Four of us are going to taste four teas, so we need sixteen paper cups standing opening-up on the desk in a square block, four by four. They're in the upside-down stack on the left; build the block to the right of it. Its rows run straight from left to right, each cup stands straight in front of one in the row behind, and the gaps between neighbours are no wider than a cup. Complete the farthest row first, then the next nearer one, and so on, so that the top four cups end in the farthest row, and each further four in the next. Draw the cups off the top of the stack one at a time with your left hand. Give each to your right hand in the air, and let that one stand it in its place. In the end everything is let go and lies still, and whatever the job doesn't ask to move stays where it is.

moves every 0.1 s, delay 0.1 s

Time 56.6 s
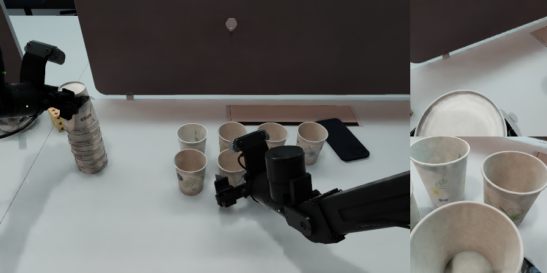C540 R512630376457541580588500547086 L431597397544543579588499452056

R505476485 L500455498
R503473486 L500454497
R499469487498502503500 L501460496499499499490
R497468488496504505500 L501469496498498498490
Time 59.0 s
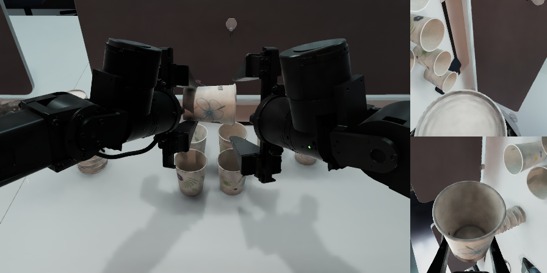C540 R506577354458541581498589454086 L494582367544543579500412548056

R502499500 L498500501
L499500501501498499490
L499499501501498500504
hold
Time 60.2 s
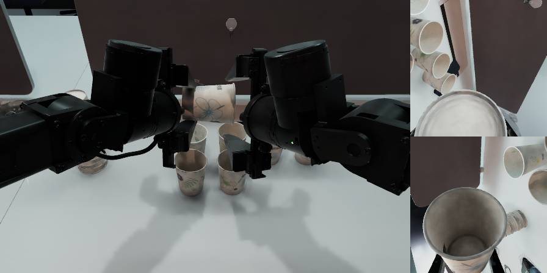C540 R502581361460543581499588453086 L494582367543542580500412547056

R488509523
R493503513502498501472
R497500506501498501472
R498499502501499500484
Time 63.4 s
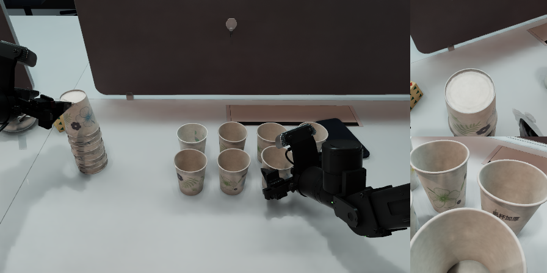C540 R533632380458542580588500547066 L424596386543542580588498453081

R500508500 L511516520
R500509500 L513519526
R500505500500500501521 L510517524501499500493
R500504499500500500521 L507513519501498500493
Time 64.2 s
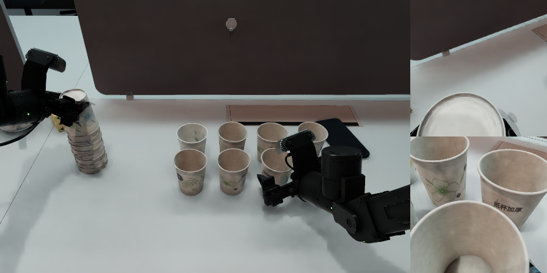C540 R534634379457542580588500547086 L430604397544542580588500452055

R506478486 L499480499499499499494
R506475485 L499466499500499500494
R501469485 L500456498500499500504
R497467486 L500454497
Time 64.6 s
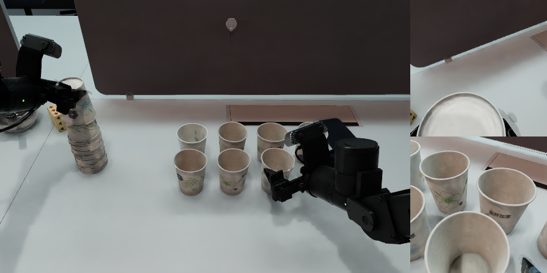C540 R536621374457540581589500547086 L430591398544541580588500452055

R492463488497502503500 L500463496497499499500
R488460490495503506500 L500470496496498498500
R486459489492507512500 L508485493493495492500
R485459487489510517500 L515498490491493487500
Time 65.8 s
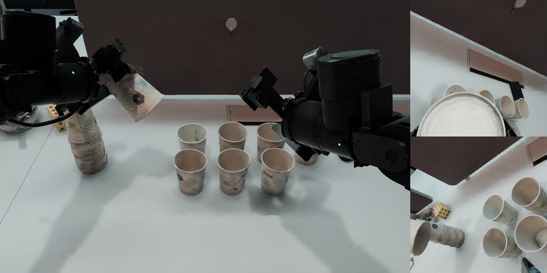C540 R514581359457541580554583487086 L471583378545543578559420510055

R485495489481519535500 L547507476479478462500
R486498490482518533500 L545507477480479464500
R489501492485516528500 L537506481483481469500
R490501494487514524500 L532505484486483473500
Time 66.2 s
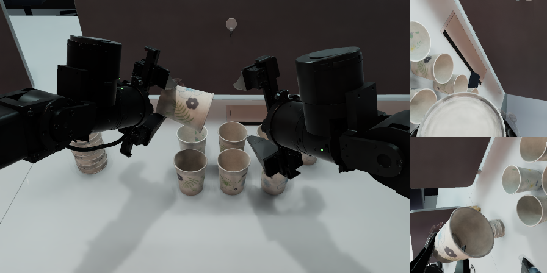C540 R508580355457541580514591461086 L489585369545542578517410539055

R494501496490511517500 L521504490490487481500
R496501498493508511500 L514503494492490487500
R499500499497505505500 L504503499496493493500
R501500500499502502500 L500502501498496497500
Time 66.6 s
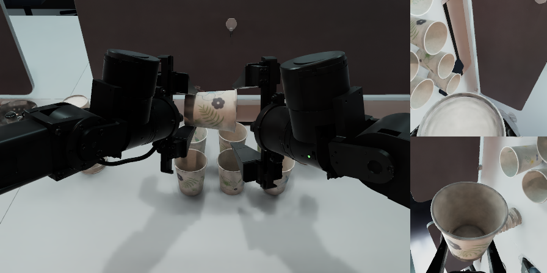C540 R506580354458541581499589454086 L494585367544542579500412547055

L498501502
L498502501
L498502501
L498502502
L498502501
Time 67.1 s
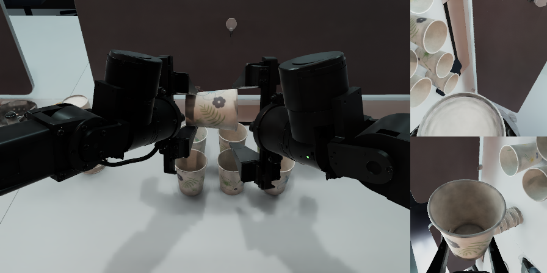C540 R506580354458541581499589454086 L494585367543542580499412547055

L499501501
hold
hold
hold
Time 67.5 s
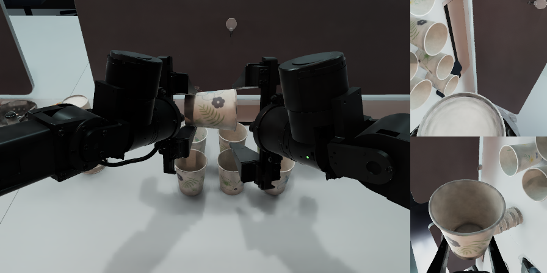C540 R506580354458541581499589454086 L494585367543542580499412547055

R498504507
R495507514
R489512525
R485512532
R487510529
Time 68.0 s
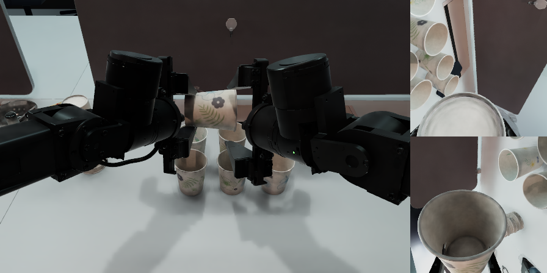C540 R502586363459542581499588453086 L494585367543542580499412547055

R489507523
R493501512501499500473
R496499505501499500473
R498497501501499500484
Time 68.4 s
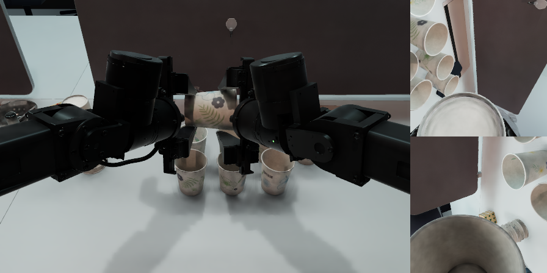C540 R501587368460542581498588453067 L494586367543543580499412547055

R498498500501499500492
R497499500501499500492
R498498500501499500492
R498498500 L499499500500500500527
R498499500 L500500500500500500527
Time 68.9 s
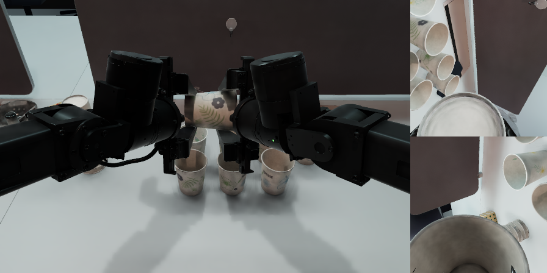C540 R501587368459542581499589454067 L494585367543542580499412547063

R500500500 L494498497500500500518
R502500500 L489497494
R517501503502497494490 L478495491500501501500
R531502506505495488490 L470496491
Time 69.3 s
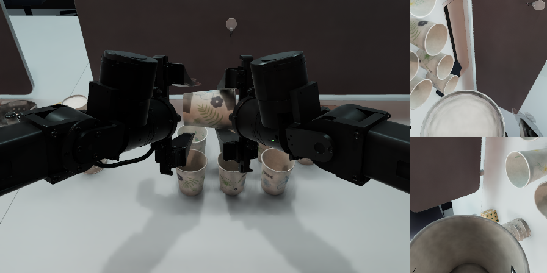C540 R504587369458541581503590456067 L488583365543542580498412547081

R550503509511489476490 L462498496504505509500
R558504509516484467490 L458500501508509516500
R566514510521478456490 L454506508513514526500
R568523511524474450490 L454509513516518532500
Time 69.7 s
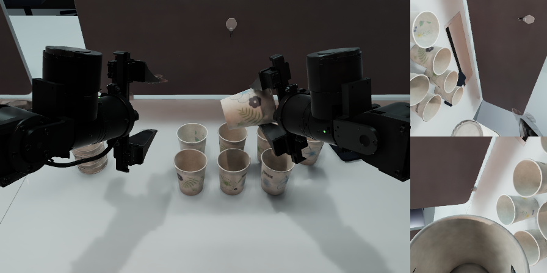C540 R528590374459542581548586480067 L470584368541542581521409536081

R566535511526472446490 L451513517520522539500
R563540510527471445490 L449515518523525543500
R552546509526472448490 L449518520524526546500
R542551508524474451490 L449517520525527547500
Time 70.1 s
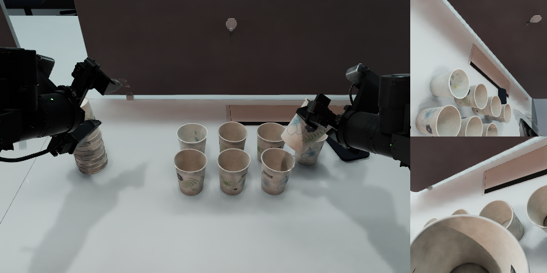C540 R550604378460542581587546519067 L451590374541543581565424508081

R524551505520478461490 L452516521525526546500
R510548503516482469490 L455513521525526544500
R502542501510489483490 L463511519523523538500
R500538500506495492490 L468509517520521534500
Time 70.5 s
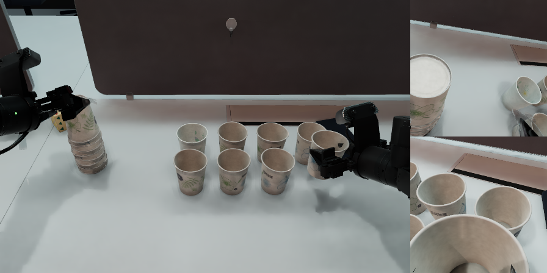C540 R556626380458543580589502546067 L429598382541543580591475467081

R500527500503498498490 L479505512515516525500
R500518500 L488503507511512517500
R500507500 L497501503506507509500
R500504499 L501499501503505504500
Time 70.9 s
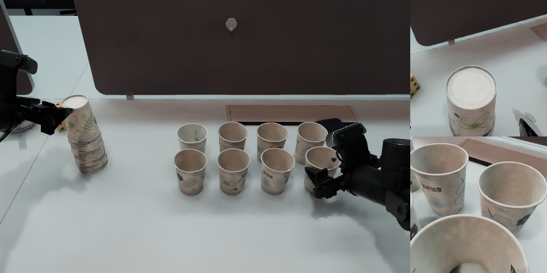C540 R556632380458542581589500546067 L424600385542543580589497455081

R500502499 L502498500501503501500
R500502498 L502499499
R500502498 L502501498
R500502498 L502501498
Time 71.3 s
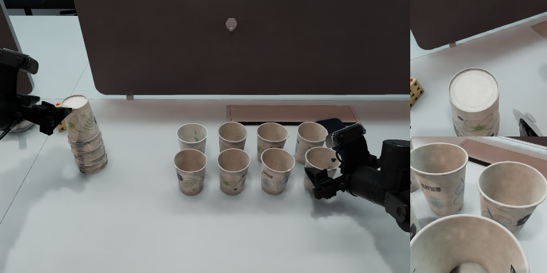C540 R556632380458541581588500547067 L424600386543542580589499454081

R500502498 L502500498
R500502499
hold
hold
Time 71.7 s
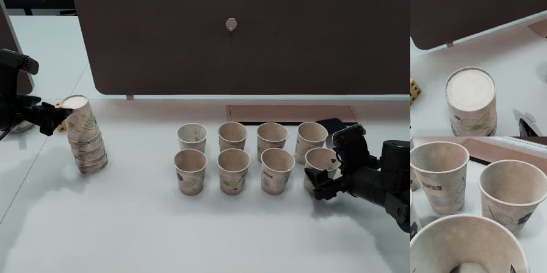C540 R556632380457541580588500547067 L424600385543543579588498453081

hold
R500504500 L504504506
R500506500 L507509512
R501507500 L511515522
R501507500 L514518528
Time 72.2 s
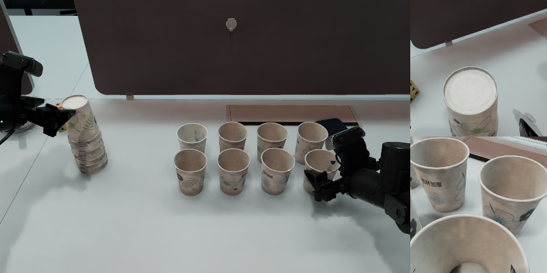C540 R556633380457541580588500547067 L427604390544543579588498452081

R501507500500501500520 L512515526502498500493
R501506499499501499520 L508511521502498500493
R501503498498501499513 L503503513502498500470
R502498498 L500499506501499500474
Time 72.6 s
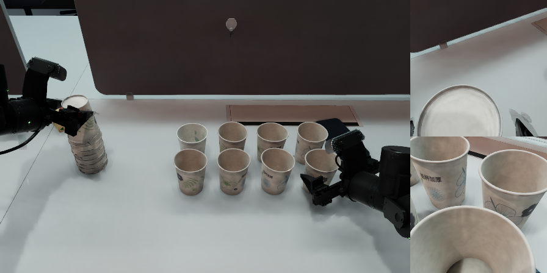C540 R556635379457542580588501547085 L431609396544543579587499452064

R504487494 L499493503501499500485
R506478490 L499490502501499500494
R507467487 L499478501500499499494
R506463485 L500465500500499499494
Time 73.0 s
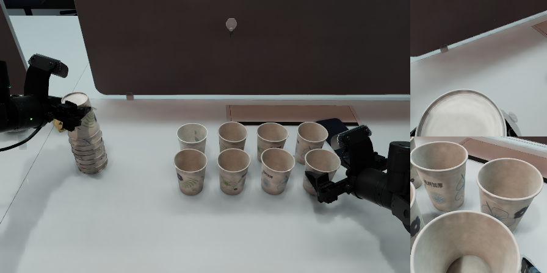C540 R558628377458542580589501546085 L431606397544543579588499452056

R501456487 L500453499500499500504
R497452489 L500452498
R488449490498501503500 L500461497498499499500
R482450490496503506500 L501469496498498498500
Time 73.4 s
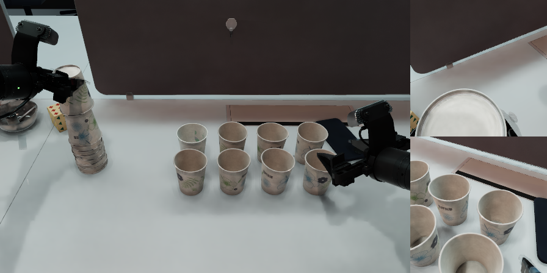C540 R558609373457541581589501546085 L430588397544542580588500452056

R475453490492507513500 L509483493495495492500
R473454489489510518500 L515492490492492487500
R468460487486513524500 L527498486488489479500
R467465486484516528500 L534500483486486474500
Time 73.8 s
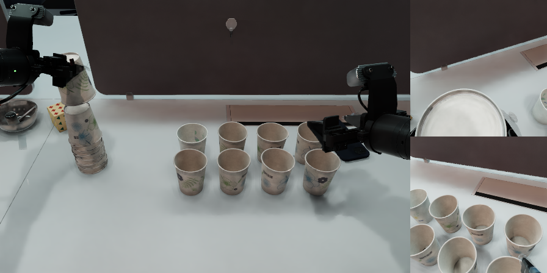C540 R544589368456541580590528534085 L438585393544543579590478462056

R464476486482518533500 L543500479483483469500
R464484487481520535500 L547499477482480465500
R463492487480521537500 L551502475480478462500
R464495488481522538500 L552503475479477460500
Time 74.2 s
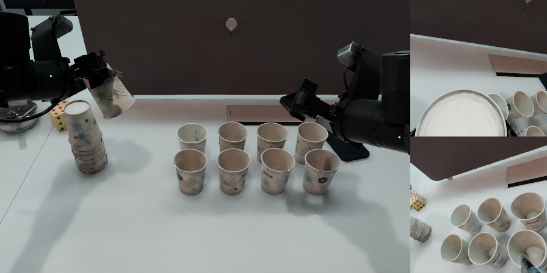C540 R528584362456542579573569503085 L459586383545543578577436491056

R465496488481522538500 L552504475479477460500
R466496490482522538500 L551505475479476460500
R469496492483521536500 L548505477480477462500
R471496493485520534500 L545504478481478464500
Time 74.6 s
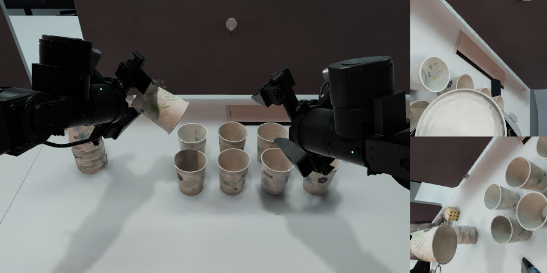C540 R514585356457543579534589470085 L481588373545544578538412528056

R476495495488517529500 L538503482484481469500
R480495496490515525500 L533503484486483472500
R487494498493511518500 L521502491490487480500
R492494499495508512500 L514503495493490486500
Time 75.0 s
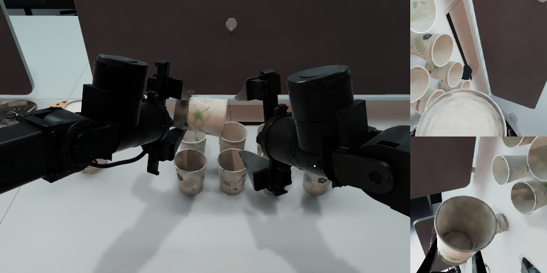C540 R507584354457543580504589455085 L493589367545543578505411546056

R498495501498506506500 L506502499497494493500
R500497501500503503500 L501500501499496497500
R501498501 L499500502500497499500
R501498501 L499500502
